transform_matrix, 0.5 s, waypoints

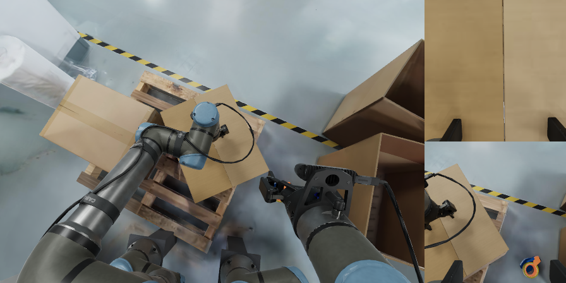R 377 -253 834, 48 2 -88, 1 -100 -2, 88. L 525 -25 480, 0 0 -100, 51 -86 0, 88. Camera 335 -105 1322, 21 9 -97, 13 -99 -6
right matrix: 0.877 0.005 0.480 0.377 -0.004 -1.000 0.020 -0.253 0.480 -0.019 -0.877 0.834; gripper: 0.088
left matrix: 0.862 0.508 0.004 0.525 0.508 -0.862 0.004 -0.025 0.005 -0.002 -1.000 0.480; gripper: 0.088

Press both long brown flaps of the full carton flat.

left matrix: 0.861 0.508 0.002 0.524 0.508 -0.861 0.003 -0.025 0.003 -0.002 -1.000 0.476
